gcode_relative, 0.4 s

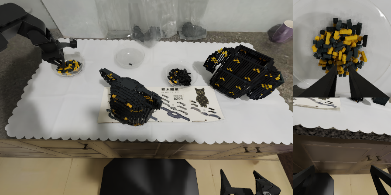R 219 -285 -1, 85 -12 -52, -3 -98 17, 99. L 650 422 51, 0 0 -100, -93 -38 0, 20. Base. Camera 218 26 502, 50 0 -87, 2 -100 1

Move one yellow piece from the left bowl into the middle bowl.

T2 G91 G1 X-2.0 Y2.6 Z-3.2 A0.6 B0.3 C0.3 S19.9
